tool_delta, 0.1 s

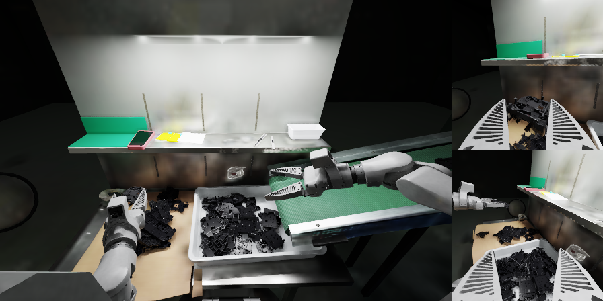R 159 425 495, -84 42 33, 32 -8 94, 120. L -342 468 481, -36 16 92, 93 4 36, 83. Base. Camera 759, 0 50 86, 100 0 0

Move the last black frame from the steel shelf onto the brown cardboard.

R500500500 L482485496500500500495 B500500500
